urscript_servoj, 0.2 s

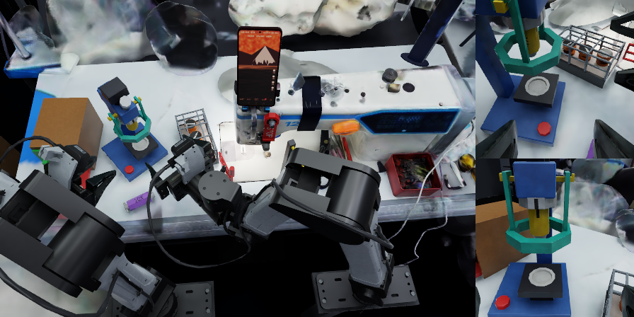R joints 62 115 41 71 23 1, 288 183 134, 78 62 -6, 62 -79 1, 97. L joints 56 94 56 -67 66 107, 257 320 150, 70 -59 -40, -65 -76 -2, 54. Camera -105 65 826, 47 -4 -88, -8 -100 0
servoj([1.0761, 2.0076, 0.7091, 1.2341, 0.4098, 0.0142]) # right
rq_move(2) # right
servoj([0.9821, 1.6391, 0.9835, -1.1649, 1.1441, 1.8652]) # left
rq_move(115) # left

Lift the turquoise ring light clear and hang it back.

servoj([1.0695, 2.1525, 0.9186, 1.1672, 0.4022, 0.0138]) # right
rq_move(0) # right
servoj([1.0354, 1.6802, 0.9887, -1.1550, 1.3106, 1.8578]) # left
rq_move(112) # left
